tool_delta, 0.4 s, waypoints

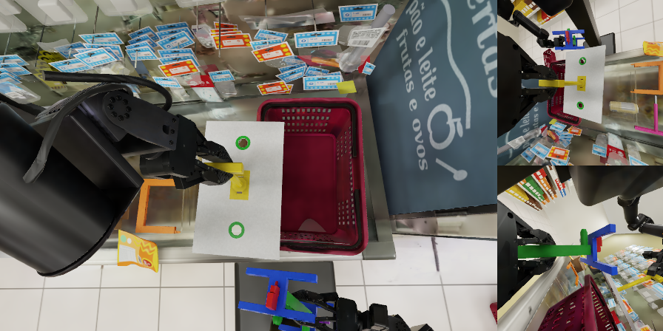R 18 744 -201, -98 2 18, 17 41 90, 29. L -103 440 103, 35 94 -1, 3 0 100, 18. Camera 882, -13 96 24, 99 13 0

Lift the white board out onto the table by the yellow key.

R500500500500500500471 L614469493500500500482
